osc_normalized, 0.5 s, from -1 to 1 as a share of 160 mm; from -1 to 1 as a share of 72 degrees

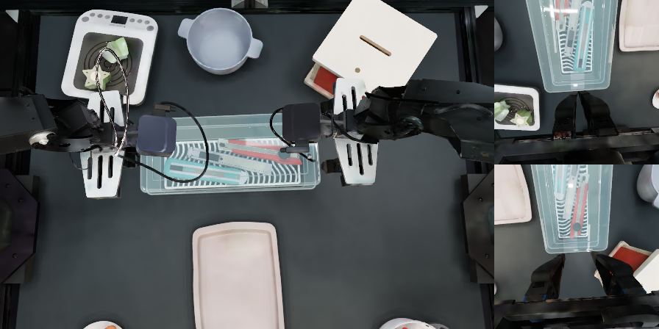R 128 -123 86, 0 28 -96, 100 5 1, 54. L 113 188 84, 1 -23 -97, -100 -5 0, 0. Camera -1 -1 697, 16 1 -99, 0 -100 -1

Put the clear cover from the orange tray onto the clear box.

[-0.040, -0.008, -0.023, 0.000, 0.000, 0.000, -1.00, -0.024, 0.000, -0.026, 0.000, -0.001, -0.001, 1.00]
